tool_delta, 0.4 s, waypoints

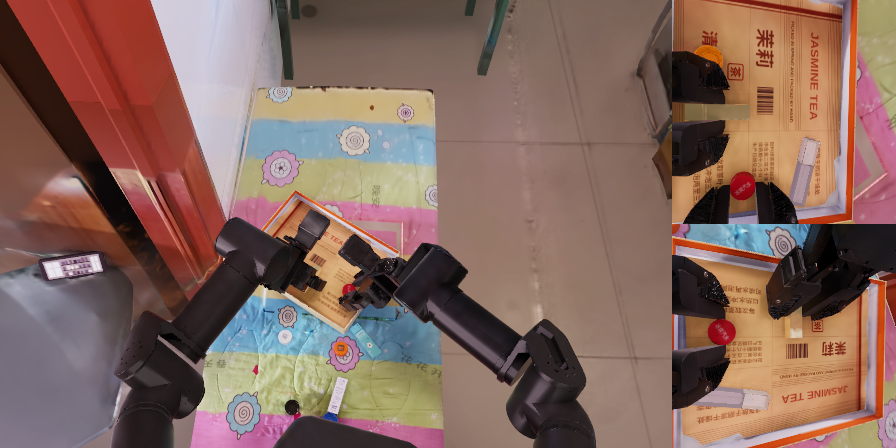R 31 1243 507, -42 86 28, 55 0 84, 29. L -64 1238 535, 19 94 29, 84 0 -55, 17. Camera 1267, 0 88 48, 100 0 0

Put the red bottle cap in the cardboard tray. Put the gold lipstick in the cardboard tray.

R500500500500500500515 L498500502500500500514
